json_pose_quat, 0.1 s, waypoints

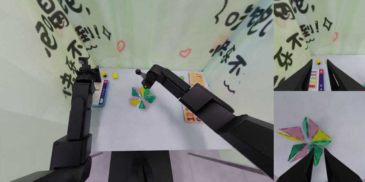R 559 -37 100, 9 18 -98, 83 -56 -3, 27. L 574 266 276, 98 8 -20, 5 -99 -15, 40. Base. Camera 219 25 627, 50 1 -87, 0 -100 -1
{"right": {"position": [0.559, -0.037, 0.100], "rotation": [0.060, -0.878, -0.467, -0.083], "gripper": 0.027}, "left": {"position": [0.574, 0.266, 0.276], "rotation": [0.075, -0.775, 0.030, -0.627], "gripper": 0.040}, "base": [0.000, 0.000, 0.000]}

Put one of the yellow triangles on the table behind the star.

{"right": {"position": [0.571, -0.033, 0.101], "rotation": [0.067, -0.959, -0.266, -0.073], "gripper": 0.028}, "left": {"position": [0.574, 0.265, 0.275], "rotation": [0.071, -0.776, 0.029, -0.626]}}
